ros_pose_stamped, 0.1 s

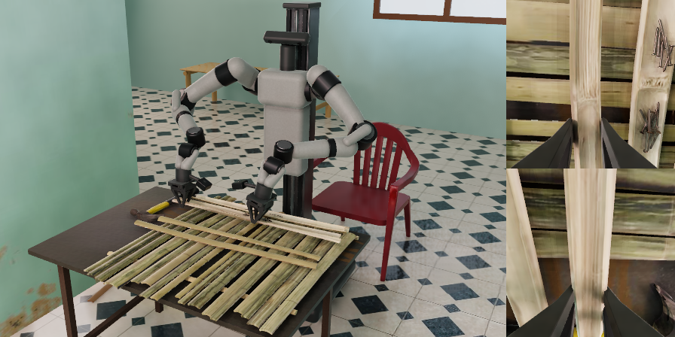R 411 -207 43, 6 0 -100, 100 -6 6, 21. L 429 89 53, 5 -24 -97, -100 5 -6, 23. Camera 1899 820 831, -84 -42 -34, -45 89 0
right_pose: {position: {x: 0.4110, y: -0.2075, z: 0.0433}, orientation: {x: 0.728, y: 0.685, z: 0.021, w: 0.022}}
right_gripper: {position: 0.0206}
left_pose: {position: {x: 0.4294, y: 0.0893, z: 0.0528}, orientation: {x: 0.682, y: -0.721, z: 0.105, w: 0.065}}
left_gripper: {position: 0.0230}

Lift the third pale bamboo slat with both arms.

right_pose: {position: {x: 0.4182, y: -0.2093, z: 0.0497}, orientation: {x: 0.726, y: 0.683, z: 0.051, w: 0.051}}
right_gripper: {position: 0.0135}
left_pose: {position: {x: 0.4336, y: 0.0879, z: 0.0572}, orientation: {x: 0.677, y: -0.723, z: 0.133, w: 0.038}}
left_gripper: {position: 0.0000}
